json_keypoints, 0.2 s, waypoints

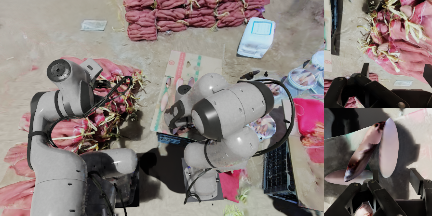R 309 -139 86, 2 -2 -100, 56 83 0, 55. L 346 278 428, 46 1 -89, 1 100 2, 89. Camera -167 7 1138, 47 -3 -88, -7 -100 0
{"right": {"points": [306.4, -137.4, 205.5, 287.9, -170.5, 85.5, 330.4, -108.2, 85.5]}, "left": {"points": [291.2, 276.6, 534.8, 346.4, 332.4, 429.0, 345.4, 223.6, 427.0]}}

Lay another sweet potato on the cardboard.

{"right": {"points": [310.3, -138.5, 155.3, 287.9, -169.4, 35.4, 332.1, -107.9, 35.2]}}
